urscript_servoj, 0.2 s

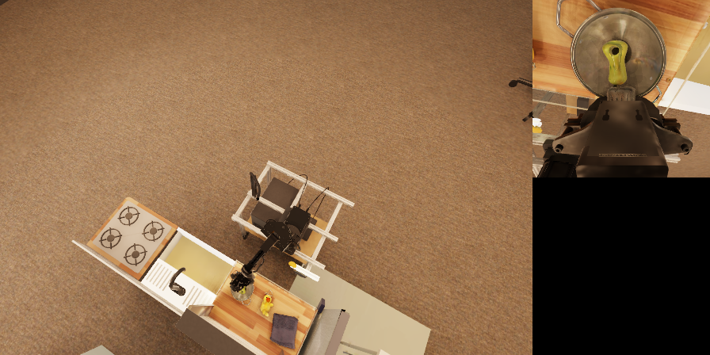R joints -15 13 31 -6 60 -25, 233 -86 53, -29 -4 -96, 21 -98 -2, 31. Camera 329 73 1335, -38 -22 -90, -49 87 0
servoj([-0.2678, 0.2338, 0.5338, -0.1006, 1.0539, -0.4389])
rq_move(94)

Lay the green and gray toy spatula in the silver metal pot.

servoj([-0.2657, 0.2441, 0.5357, -0.1001, 1.0464, -0.3992])
rq_move(153)
